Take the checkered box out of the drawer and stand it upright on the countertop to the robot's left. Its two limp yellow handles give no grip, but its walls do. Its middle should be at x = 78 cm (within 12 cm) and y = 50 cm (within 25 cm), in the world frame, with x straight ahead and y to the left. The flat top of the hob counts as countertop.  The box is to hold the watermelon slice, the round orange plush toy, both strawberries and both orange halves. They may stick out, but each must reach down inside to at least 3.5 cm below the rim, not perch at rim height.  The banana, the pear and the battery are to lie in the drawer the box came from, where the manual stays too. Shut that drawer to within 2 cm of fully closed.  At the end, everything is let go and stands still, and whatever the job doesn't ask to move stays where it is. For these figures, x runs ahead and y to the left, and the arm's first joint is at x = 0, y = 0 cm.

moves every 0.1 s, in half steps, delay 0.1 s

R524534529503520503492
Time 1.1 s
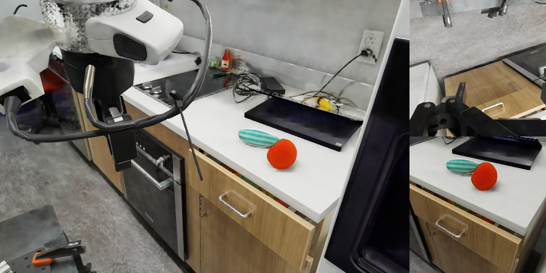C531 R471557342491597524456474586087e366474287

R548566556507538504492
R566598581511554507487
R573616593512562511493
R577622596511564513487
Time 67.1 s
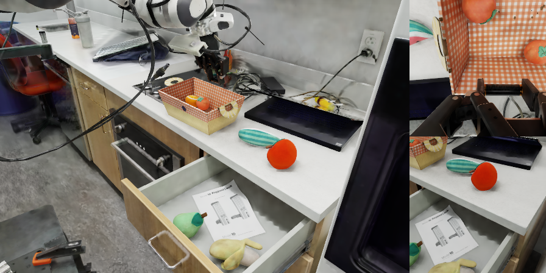C531 R514584487522596518433502575049e434500376

R502504500
R501504502
R501504502
R494504449500530506490
R486506395501558513490
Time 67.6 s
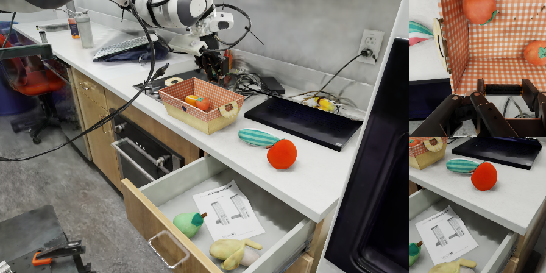C531 R514584486522596517435501576049e433499375

R474506345501582519490
R458500316501594521490
R436500308504600524490
R415506309506602524490
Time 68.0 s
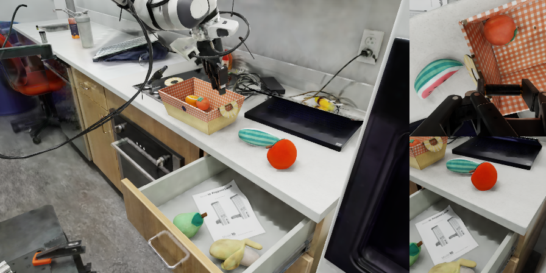C531 R514586462519598505478499598049e429489368

R394518316508602527490
R382528323508604527490
R373548335508602525490
R370564347509600523490
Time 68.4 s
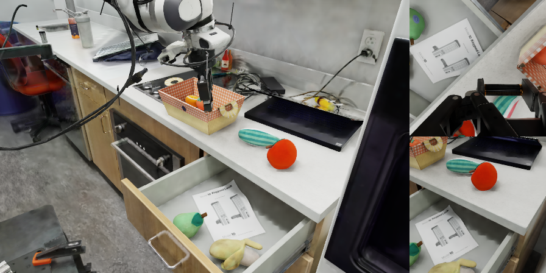C531 R503590440510599497522500598049e424479359

R381596368510584517490
R397622387511572515490
R423648414510552509490
R446664437509538506490
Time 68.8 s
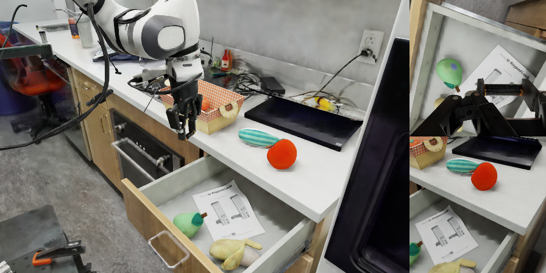C531 R489606423501600496554503584049e421475355

R467674459508524502490
R482682473506516500490
R495676480505510497490
R504668485505508497490
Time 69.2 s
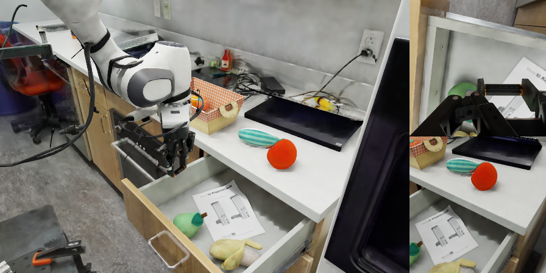C531 R483632418499600498560503580049e425483363

R508644492505508497490
R513624499505506497490
R517592506505506497490
R516566508507506498490
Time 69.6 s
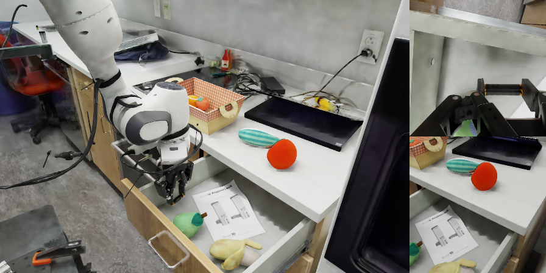C531 R482654416499600497561503579049e432495373

R515538508507506498490
R514520503507506498490
R512506501505506497520
R512500501505506497520
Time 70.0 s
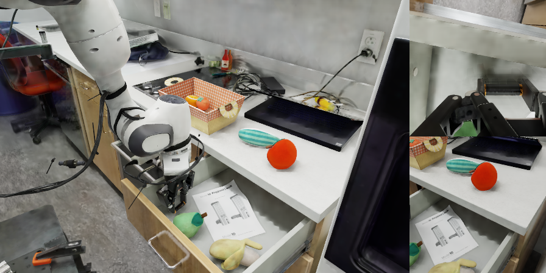C531 R483658417499600498561503579049e434499375

R510500501505506497520
R509500498505506497512
R507500496505506497500
R505502495
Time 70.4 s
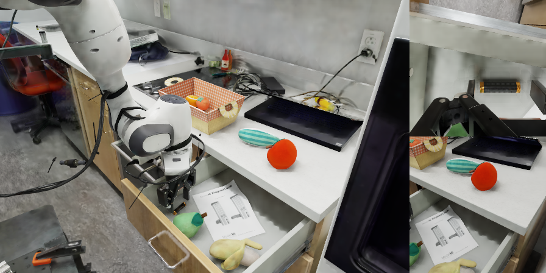C531 R484658417499600499562501579069e434499375

R501502494
R500500494
R498498493
R497498495
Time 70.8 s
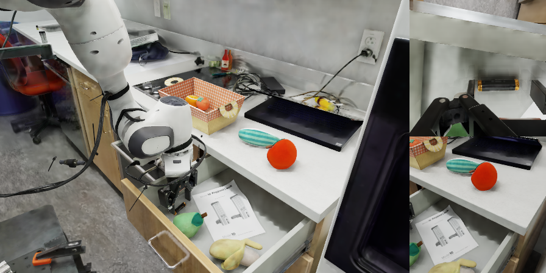C531 R485658417500600500563500578069e435500375

R497496497
R496496499
R498496500
R498494500
R498494500
R498494500
R498494500
R498496500
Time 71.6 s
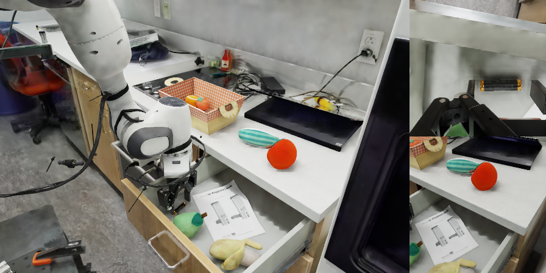C531 R484658417500600500563500578069e435499375

hold
hold
hold
hold
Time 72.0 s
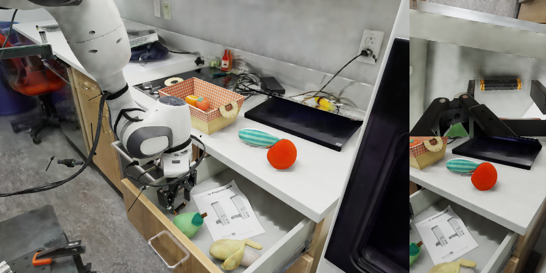C531 R484658416500600500563500578069e434498374

hold
R502452500
R502402500
R506352501498498500500
R506318501498496501500
R508300500498494501500
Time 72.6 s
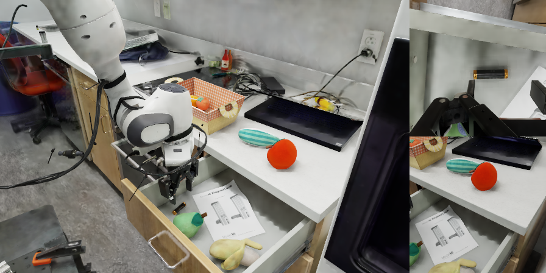C531 R487643419501600502561498579068e430490369

R511298497496494501500
R527306501496492499500
R541316508497492497500
R576344528497490497500
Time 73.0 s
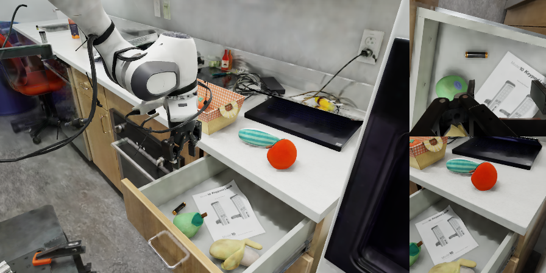C531 R490613421501600504556496582068e423477357

R608366546495490495500
R642408565493488494508
R666442578493484494508
R684478586491484494510
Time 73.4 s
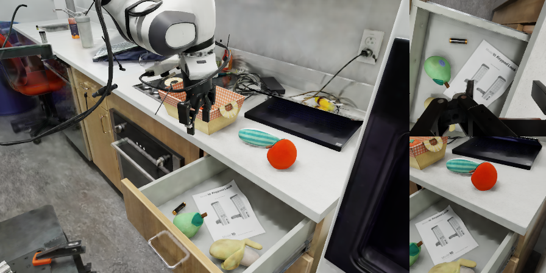C531 R505592429502600507552493585077e425475353

R692504599491484494500
R691518609493484494509
R684524613495484497500
R636526591494488499500
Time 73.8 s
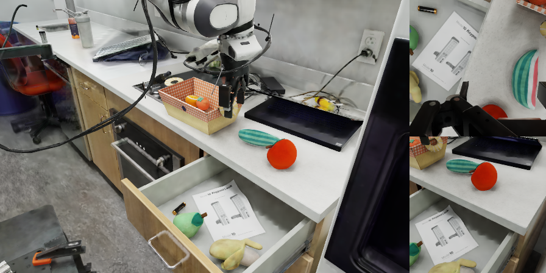C531 R530588440505600507545492589086e436487362

R588526566494492499500
R546522545494496499500
R521516530
R509510521
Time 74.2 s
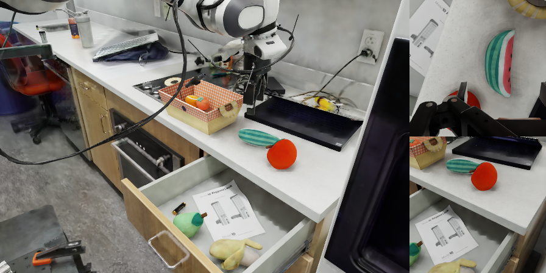C531 R541590446506600506542492591086e445499368

R507510514
R506510510
R506510508
R508506508
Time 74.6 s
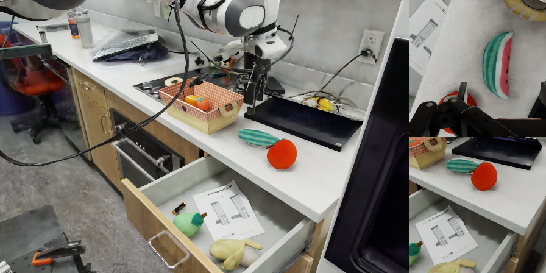C531 R541592447505600505541494591086e446502369

R507500506
R503496503
R500494500
R499494498
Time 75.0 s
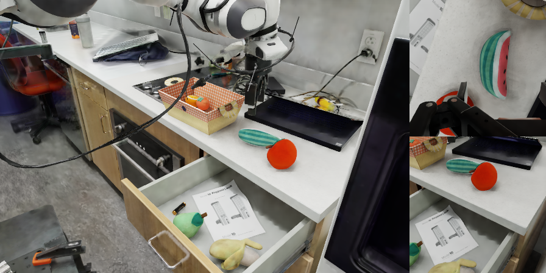C531 R542592448505600505541494591086e446504370

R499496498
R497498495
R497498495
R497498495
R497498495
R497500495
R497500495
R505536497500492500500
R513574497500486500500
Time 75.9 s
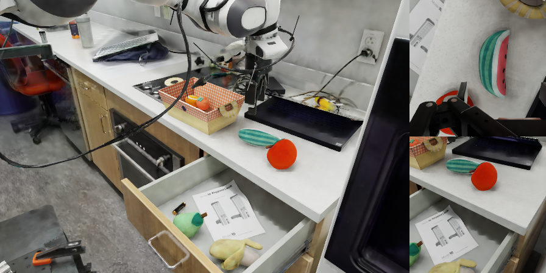C531 R542592448505600505542494591086e447505371

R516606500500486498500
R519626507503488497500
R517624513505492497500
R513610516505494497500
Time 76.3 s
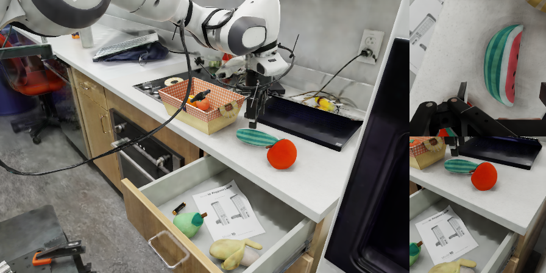C531 R543607446505600502538496592086e448509372

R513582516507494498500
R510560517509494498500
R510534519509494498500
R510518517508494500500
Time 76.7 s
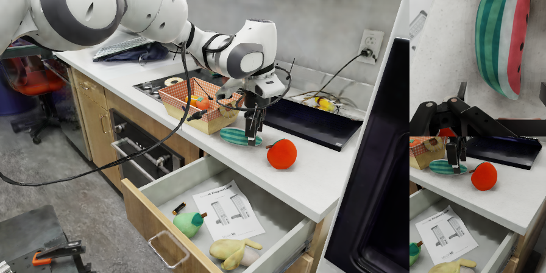C531 R543618446505600501538497592086e450514374

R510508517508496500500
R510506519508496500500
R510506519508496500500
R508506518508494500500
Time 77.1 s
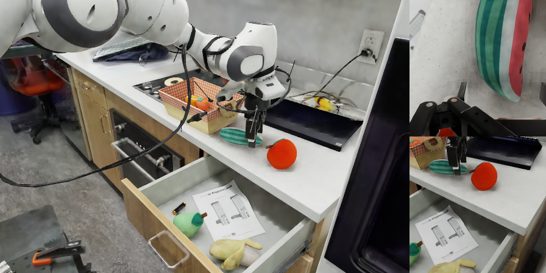C531 R543618446505600502538496592086e450515374

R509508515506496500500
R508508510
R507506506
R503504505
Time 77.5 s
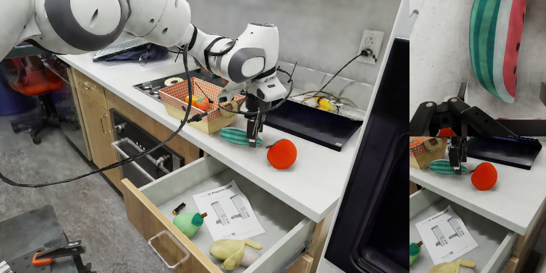C531 R544619448505600505536494593086e451516373

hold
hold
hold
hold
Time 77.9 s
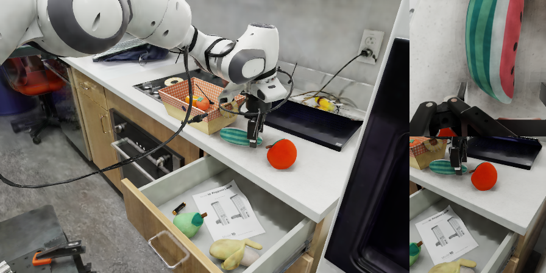C531 R544619449505600505536493593086e451517373

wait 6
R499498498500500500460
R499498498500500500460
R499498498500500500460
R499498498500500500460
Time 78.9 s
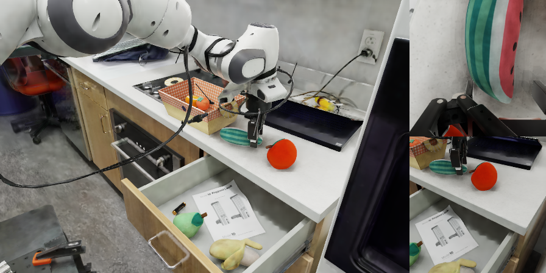C531 R544619449505600505536493593062e451517373

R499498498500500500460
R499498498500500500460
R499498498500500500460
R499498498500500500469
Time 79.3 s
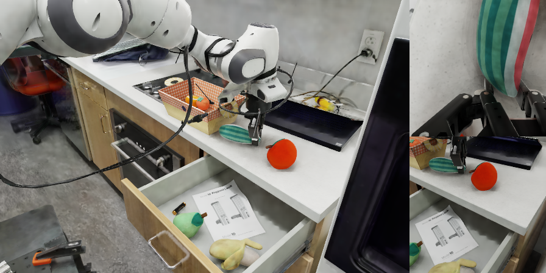C531 R544619449505600505536493593023e451517373

R499498498500500500478
R499498498500500500478
R499498498500500500478
hold
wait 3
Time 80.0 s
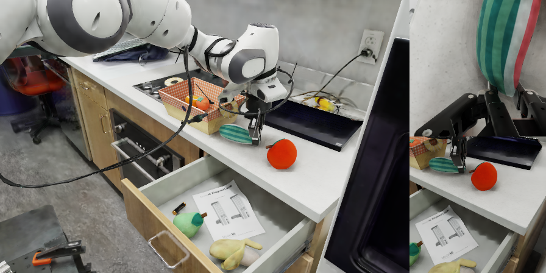C531 R544619448505600505536493593023e451516373

R498454500
R498408500
R494370499
R488348491
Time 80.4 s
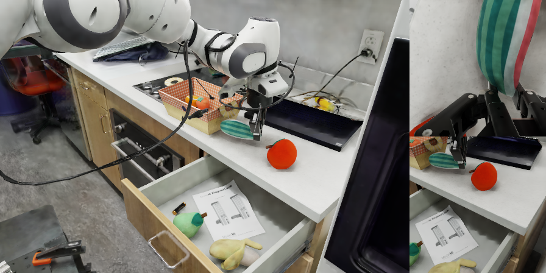C531 R545607450506599508536490593023e450511372

R467352506494482499490
R449364522493466496490
R419412551490440491490
R399454573490422489490
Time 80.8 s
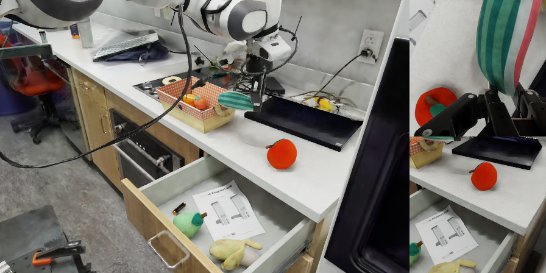C531 R540587454507599510522489597023e446503370

R389492585489410487490
R392512590491406485490
R402518591492404483490
R406516592494404482490
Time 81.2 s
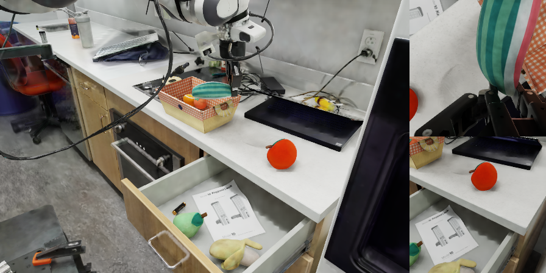C531 R521587470507599511475491596023e439500373

R410512593496404483490
R414510596497404481490
R448508565498434485490
R485508535497462489490
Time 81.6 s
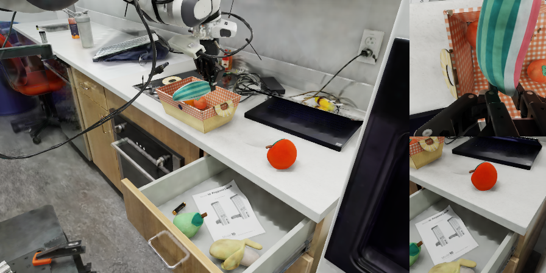C531 R504587484507599515433494574022e436500375

R515508514498484491490
R528508503498494493490
R528508503498498493490
R526508505498498493490
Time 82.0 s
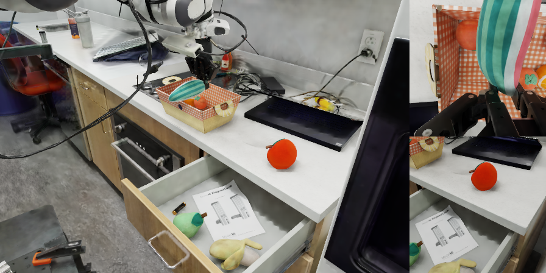C531 R504587485507599515428495569022e435501376

R520508509
R514506512
R508502510
R504500507
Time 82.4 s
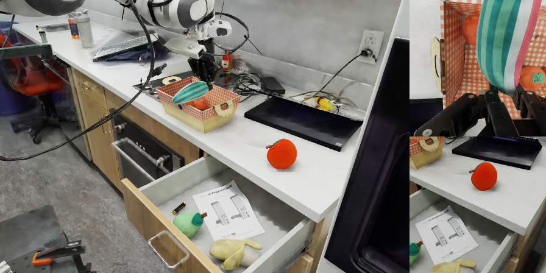C531 R506589486510599514427497569022e436502376

hold
hold
R497498497
R497498495
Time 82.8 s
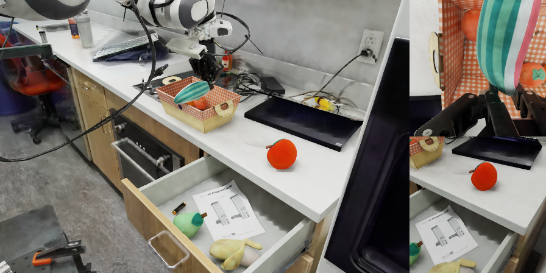C531 R507589487510598515427497569022e436503377

R495500495
R495500495
R495500495
R495500495
R498500493
R497498495
R497498495
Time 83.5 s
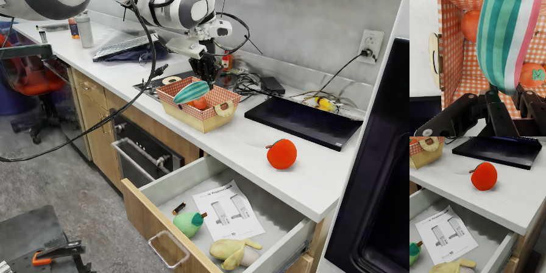C531 R506589486510599514428497569022e436503377

R499498496
R499498498
R506486500503524503490
R514476503504548507490
R519476505506566510490
R520482509508574510490
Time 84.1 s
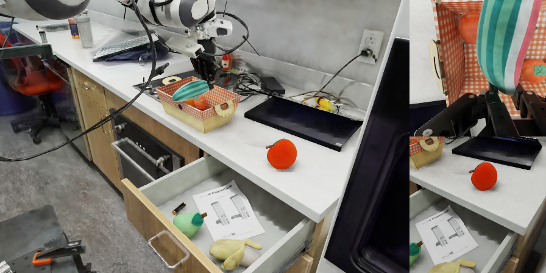C531 R508586485510599513446495584022e436503377

R519496515509578513490
R516510519511580513490
R515524522511580513490
R514532524512580511490
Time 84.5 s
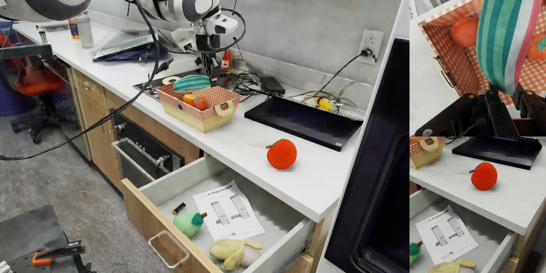C531 R511586485510599513480489597022e437505378

R512558526508558508490
R508582527507534506490
R507598529506516501490
R511604530506508500490
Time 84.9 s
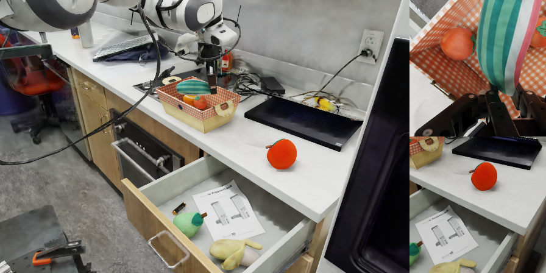C531 R511595485509599511504488599022e437510380

R511602530507504498490
R510598532509502498490
R510578532509502498490
R509560529509502498490
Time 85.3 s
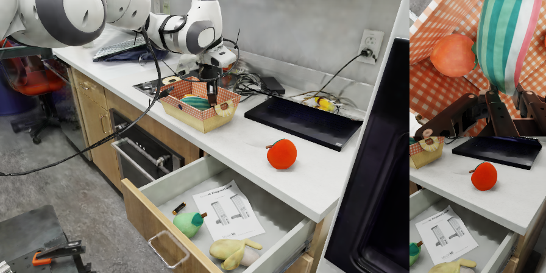C531 R512610485509599511506489599022e439516382

R507536529508500500490
R508518527508500500490
R508508525508500500524
R507504522508500500524
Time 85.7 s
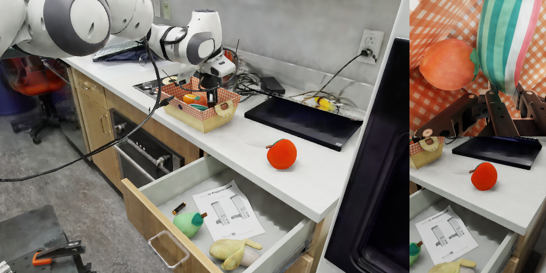C531 R512614486509599511506489599022e439520383

R507504522508500500524
R505506520506500500514
R506506516506500500505
R505508512
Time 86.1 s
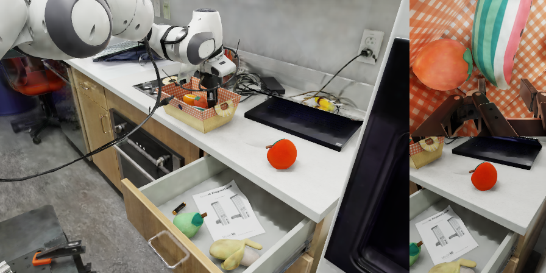C531 R512614488509599513507486599045e439521383

R502506507
hold
hold
R498496500
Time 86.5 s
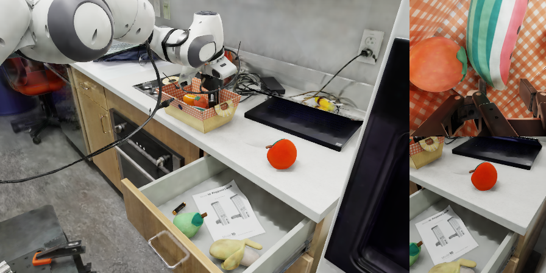C531 R513615489509598515507485599045e440522384

R498496500
hold
hold
R499500496
R499500496
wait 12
R498496500
R497454497
R495414495
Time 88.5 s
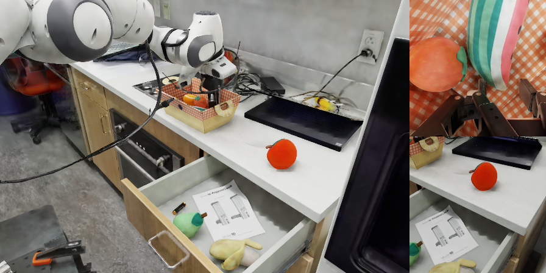C531 R513613489510598515506484599045e439520383

R495378488
R492360482
R512374445493498502506
R533398411491496502506
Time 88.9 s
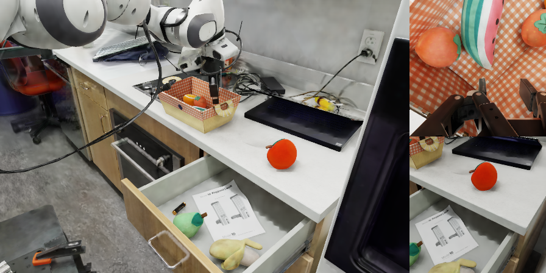C531 R514593487509598516506483598049e439511379

R562442371489496503512
R580478347487496503507
R590498333486494505512
R588506333486494505507
